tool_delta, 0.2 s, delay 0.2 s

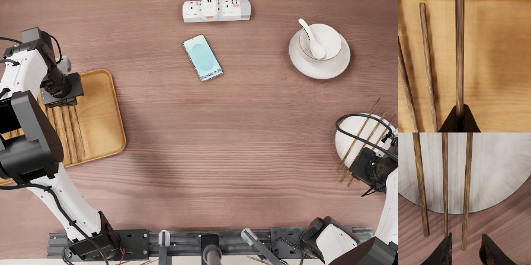R 391 810 151, 11 98 14, 80 0 -60, 20. L -357 861 361, 1 100 0, 96 -1 29, 4. Camera 889, -1 95 30, 100 1 0

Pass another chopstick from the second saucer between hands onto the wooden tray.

R489502512502497501499 L492496511500498501496
